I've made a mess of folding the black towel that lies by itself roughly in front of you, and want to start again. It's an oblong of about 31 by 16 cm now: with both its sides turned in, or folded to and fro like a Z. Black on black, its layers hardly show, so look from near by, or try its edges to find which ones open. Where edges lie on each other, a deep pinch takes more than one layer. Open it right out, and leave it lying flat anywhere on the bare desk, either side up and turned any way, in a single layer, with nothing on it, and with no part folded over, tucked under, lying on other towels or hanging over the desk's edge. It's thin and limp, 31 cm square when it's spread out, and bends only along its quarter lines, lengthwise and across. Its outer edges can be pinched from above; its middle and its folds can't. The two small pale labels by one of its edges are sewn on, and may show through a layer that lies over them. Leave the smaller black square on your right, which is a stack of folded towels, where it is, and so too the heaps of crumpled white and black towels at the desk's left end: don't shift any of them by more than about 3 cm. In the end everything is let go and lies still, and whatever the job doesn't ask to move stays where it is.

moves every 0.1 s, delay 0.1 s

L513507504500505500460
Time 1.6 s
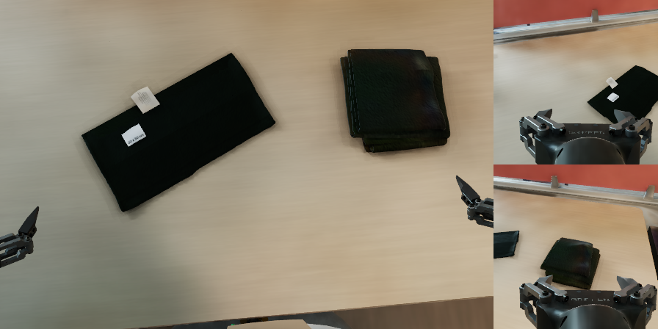C574 R584712310473558577594500533102e586671165 L412710300516558580598500480102e421663151

L526514509500510500460
L532518511500512499460
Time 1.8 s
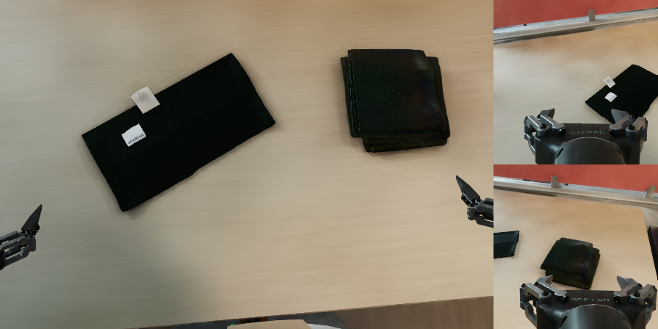C574 R584712310473558577594500533102e586671165 L416712302520558579597500476085e419664152

L520512507500508499460e475495510
L519512507500508499460e472494512
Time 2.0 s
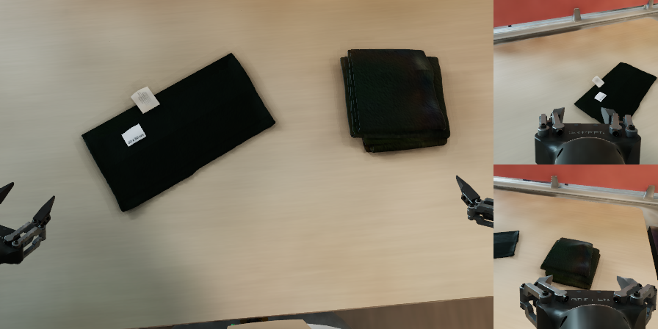C574 R584712310473558577594500533102e586671165 L422715304526558577595500468057e414664155

L525516508499510500472
L531520510499512500487
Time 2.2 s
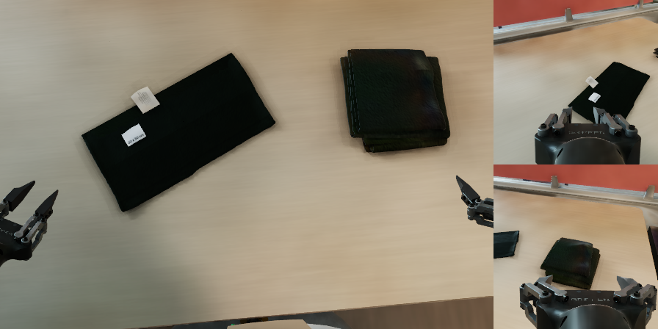C574 R584712310473558577594500533102e586671165 L426717305531558575593499462031e409663157

L520512507500508500500
L519512507500508499500
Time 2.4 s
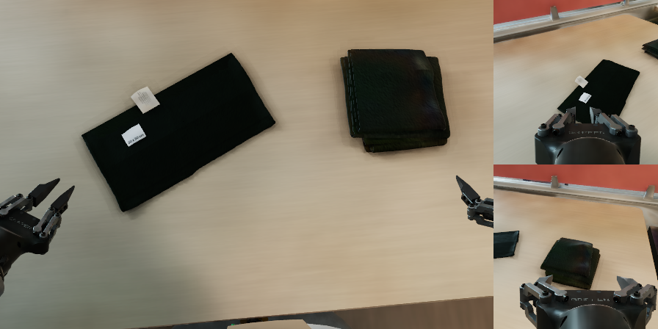C574 R584712310473558577594500533102e586671165 L432720307537558573590499456024e404664161

L526515509500510499500e475504524
L530518511500512500500e471506531
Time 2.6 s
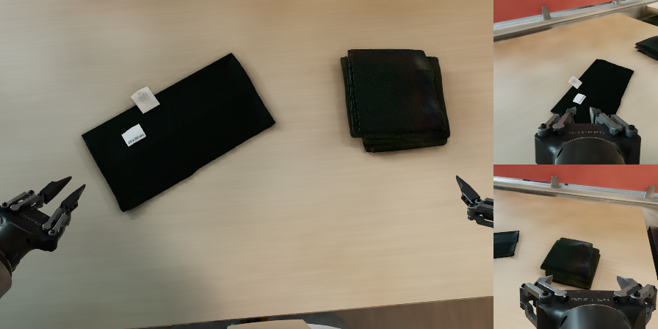C574 R584712310473558577594500533102e586671165 L436723309541558570587499450024e401665164

L519513507499508500500
L519513508500508500500
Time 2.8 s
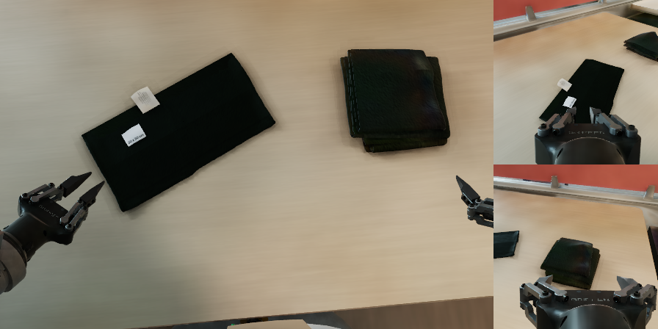C574 R584712310473558577594500533102e586671165 L442726311547558567583499444024e395666170

L526516509500510500500
L530518510499512499500
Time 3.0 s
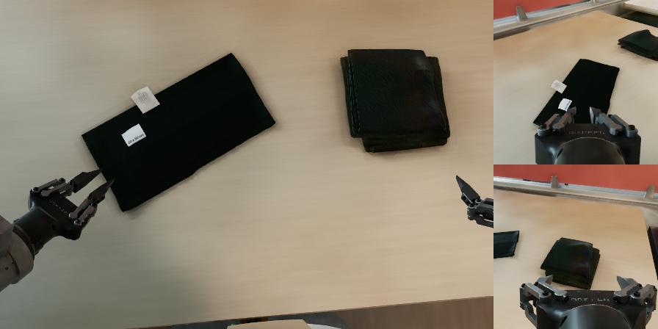C574 R584712310473558577594500533102e586671165 L446728312551558564579499439024e393668174

L518512507500508500500
L517513508500507500500
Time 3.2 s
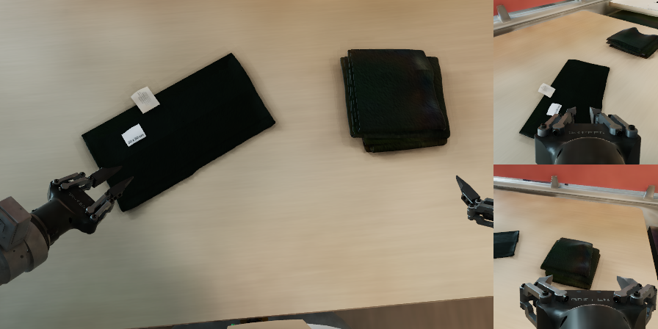C574 R584712310473558577594500533102e586671165 L452731314556558560574498433024e390671180

L526516509500510500500
L528516511500511500500
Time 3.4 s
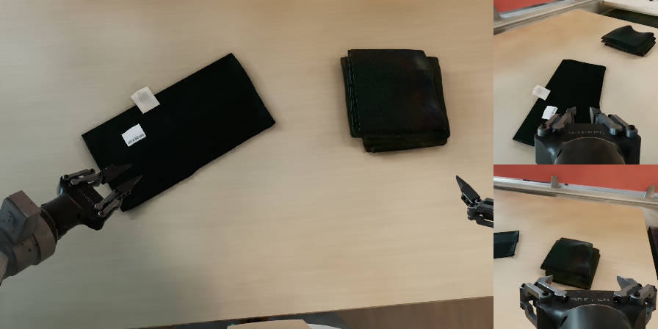C574 R584712310473558577594500533102e586671165 L455733315558558558572498430024e389672183

L518512508500508500500
L515511506499506500500
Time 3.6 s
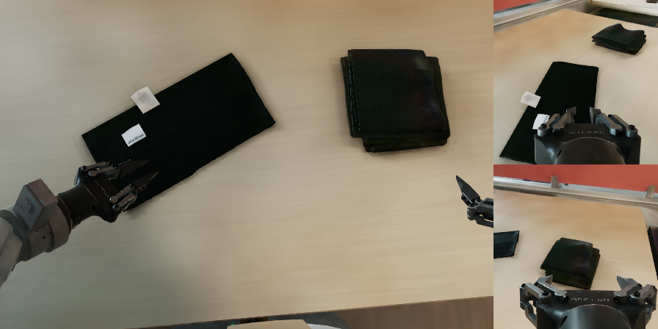C574 R584712310473558577594500533102e586671165 L462736317563557552565498424024e387676191

L514511506499506500500
L514509506500506500500
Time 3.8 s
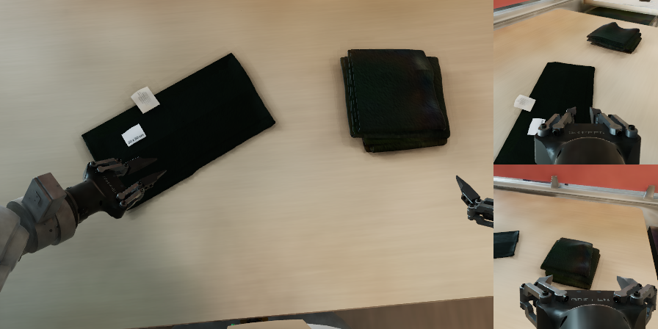C574 R584712310473558577594500533102e586671165 L465738319565558549561498421024e387677195

L511508505500504500500
L510506504500503500500
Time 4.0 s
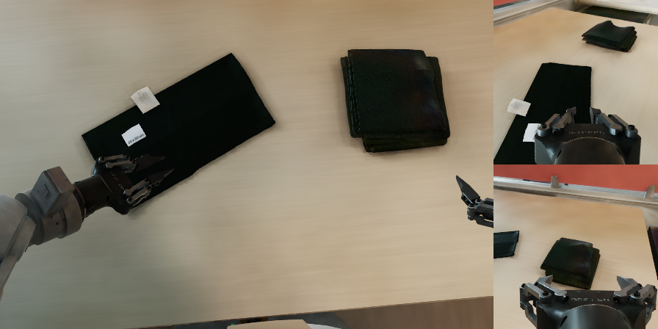C574 R584712310473558577594500533102e586671165 L467740320567558547558498419024e387679199

L508505503500503499500
L506504503500503499500
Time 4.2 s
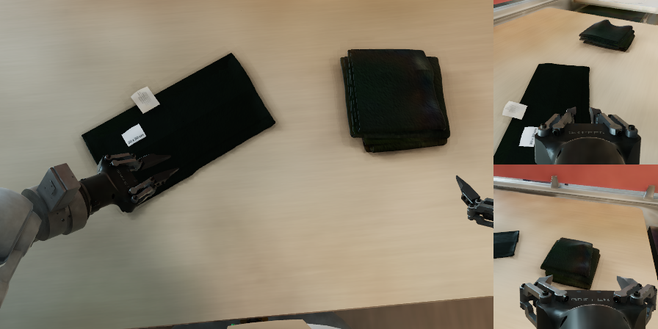C574 R584712310473558577594500533102e586671165 L469741320568558545557498418024e388680201

L505504502
L506503502500502500500
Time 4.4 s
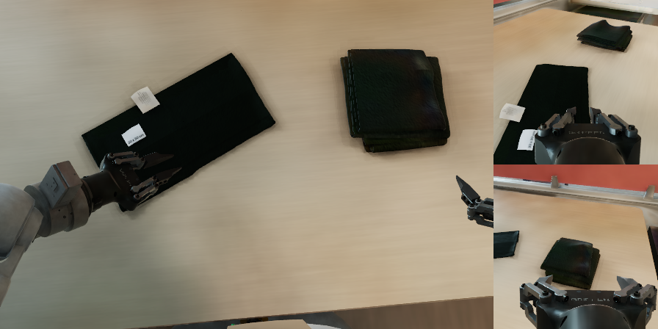C574 R584712310473558577594500533102e586671165 L470742321569557544555498417024e388681202

L507503502
L505503503500502500500
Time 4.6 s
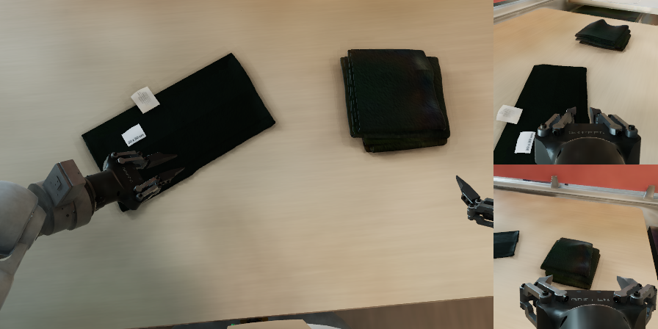C574 R584712310473558577594500533102e586671165 L471742321570557543554498416024e388682203

L503502501
hold
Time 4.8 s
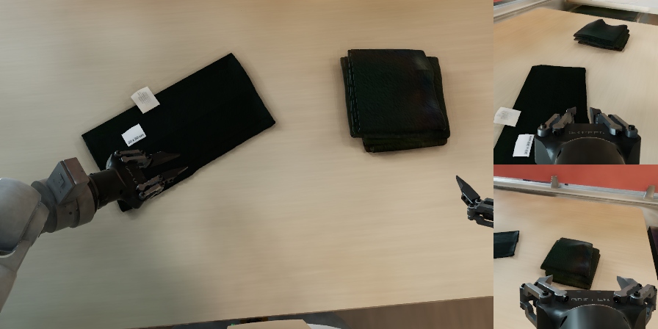C574 R584712310473558577594500533102e586671165 L472743321570557542553497415024e388682204

hold
hold
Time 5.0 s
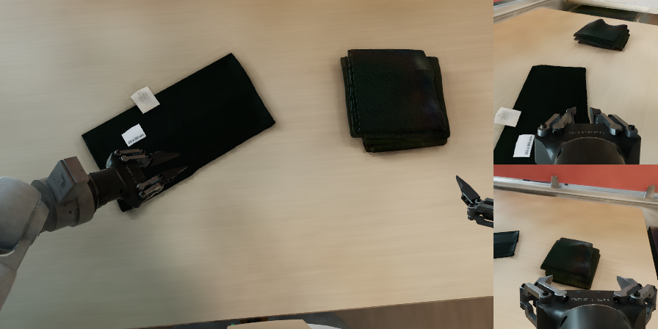C574 R584712310473558577594500533102e586671165 L472743321570557542553497415024e388682205

L506508503
L510514504
L511515503
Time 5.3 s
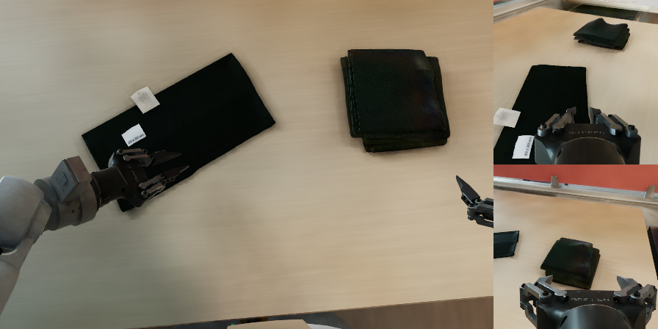C574 R584712310473558577594500533102e586671165 L474745322570557542552498415024e389683206

L508512503
L506510504
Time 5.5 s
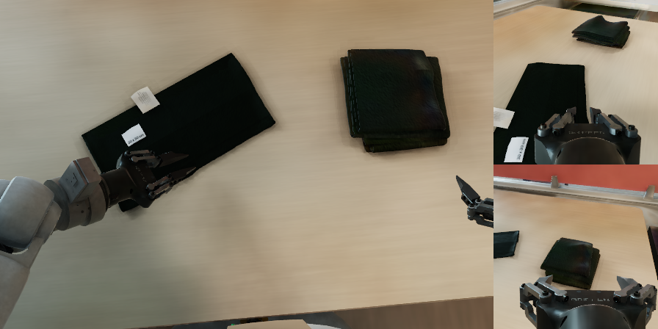C574 R584712310473558577594500533102e586671165 L476748322570557542552497415024e391685206

L504508503
L502507503
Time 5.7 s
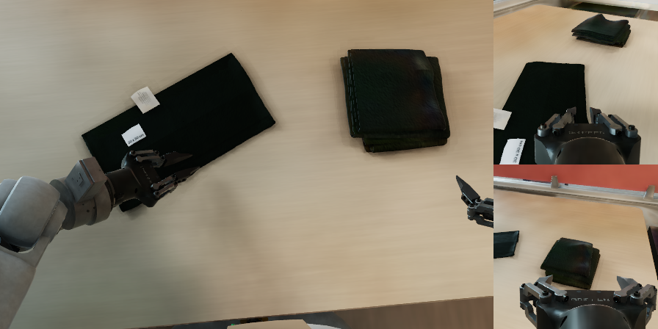C574 R584712310473558577594500533102e586671165 L477749323571557542552497415024e392686207

L502506502
L503506502
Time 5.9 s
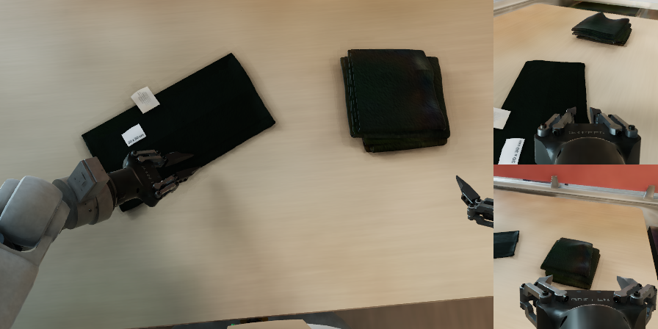C574 R584712310473558577594500533102e586671165 L477751323571557542552497415024e393687208

L503506502
L503505503
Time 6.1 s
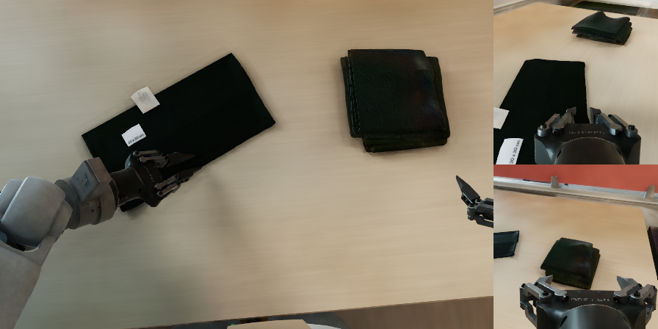C574 R584712310473558577594500533102e586671165 L478752324571557542552497415024e393688208

L501503502
hold
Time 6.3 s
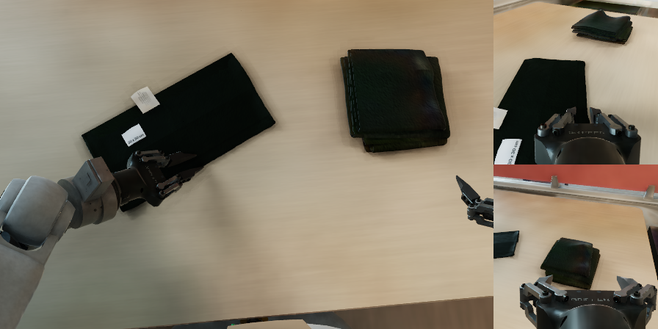C574 R584712310473558577594500533102e586671165 L478753324571557542552497415024e394688208

hold
hold
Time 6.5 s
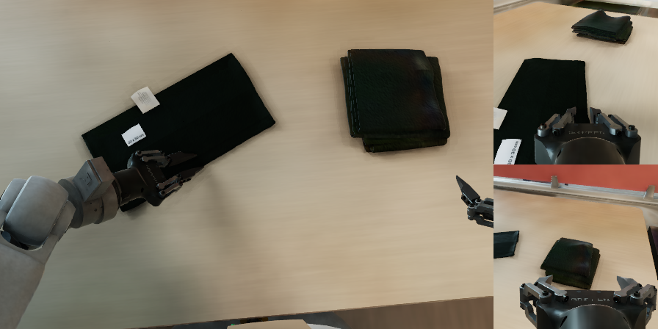C574 R584712310473558577594500533102e586671165 L478753324571557542552497415024e394688209

L500500501500500500477
L500500500500500500477
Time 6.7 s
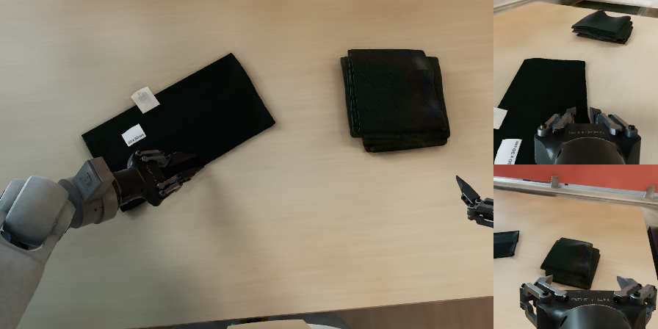C574 R584712310473558577594500533102e586671165 L478753324570557542553497415020e394688209

L500500500500500500486
L500500500500500500493
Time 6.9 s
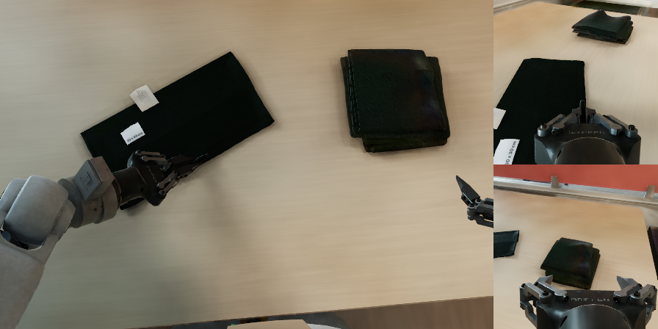C574 R584712310473558577594500533102e586671165 L478753324570557542553497415009e394688209

L500500500500500500493
L500500500500500500493
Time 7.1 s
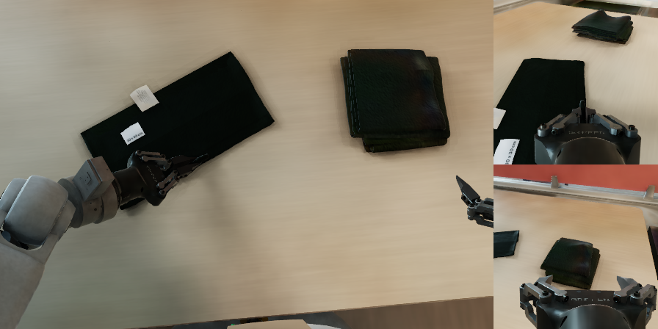C574 R584712310473558577594500533102e586671165 L478753324570557542553497415009e394688209

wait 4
L498480509
L497460518
L495446528
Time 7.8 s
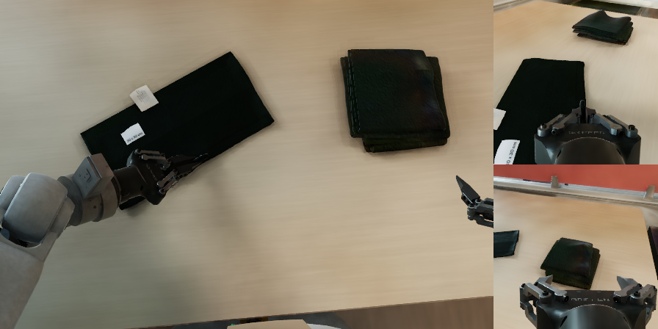C574 R584712310473558577594500533102e586671165 L478749326570558541553496415009e393688210

L494447528
L492450527
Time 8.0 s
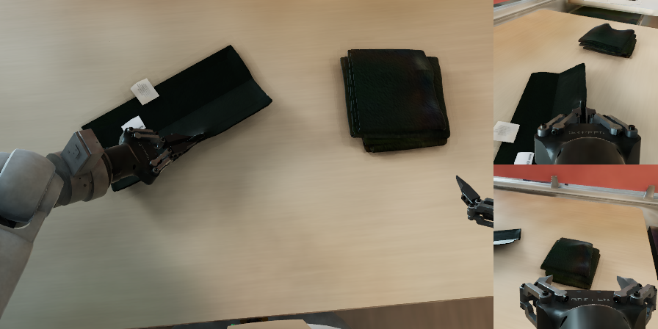C574 R584712310473558577594500533102e586671165 L477739331570558541553496415009e392687214

L491450529
L494449525
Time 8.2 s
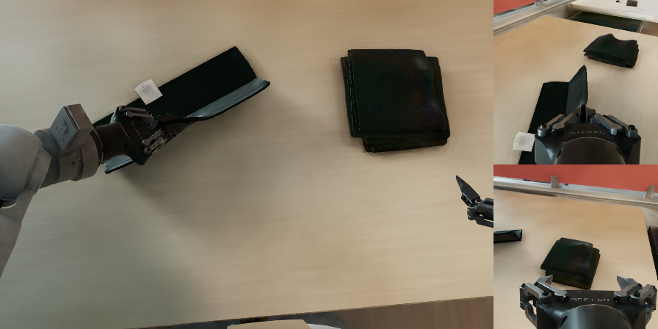C574 R584712310473558577594500533102e586671165 L476732335570558541553496415009e390687218

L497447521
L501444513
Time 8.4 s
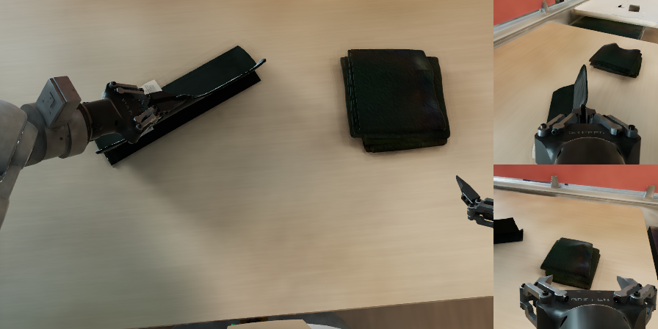C574 R584712310473558577594500533102e586671165 L474720341570558541553496415009e389685225

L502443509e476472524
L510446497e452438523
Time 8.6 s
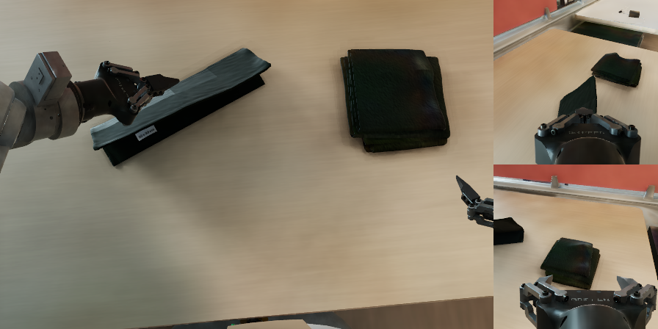C574 R584712310473558577594500533102e586671165 L474708344571557542553496415000e386681230

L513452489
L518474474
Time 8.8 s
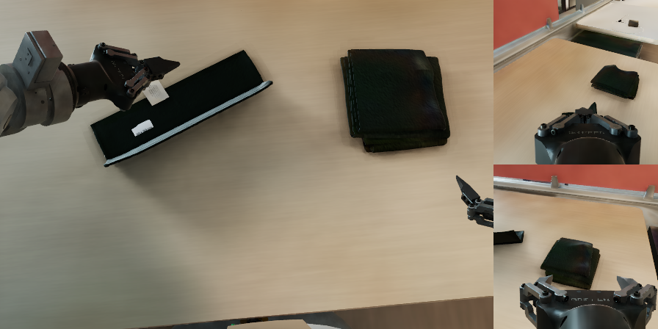C574 R584712310473558577594500533102e586671165 L476697344571556543554496416000e377670234

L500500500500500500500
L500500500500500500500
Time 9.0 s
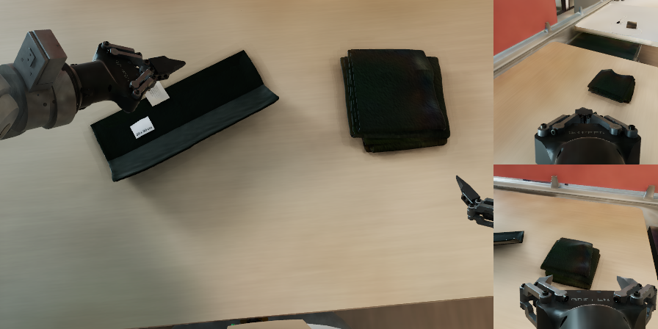C574 R584712310473558577594500533102e586671165 L479693341571557542553497415000e372662235

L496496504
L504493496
